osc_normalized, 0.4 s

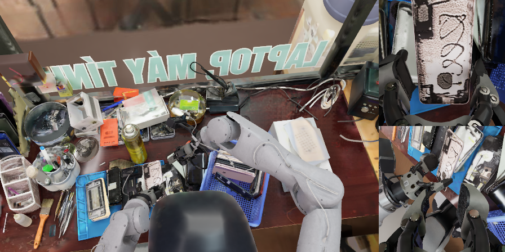R 471 38 223, -7 67 -74, 43 -65 -63, 40. L 418 119 106, 66 -22 -72, 6 -94 35, 79. Camera 33 13 1332, 45 -3 -89, -5 -100 0

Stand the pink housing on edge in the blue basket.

[-0.010, 0.093, -0.099, 0.000, 0.000, 0.000, 0.34, 0.020, -0.147, 0.193, -0.363, -0.179, 0.133, -0.23]
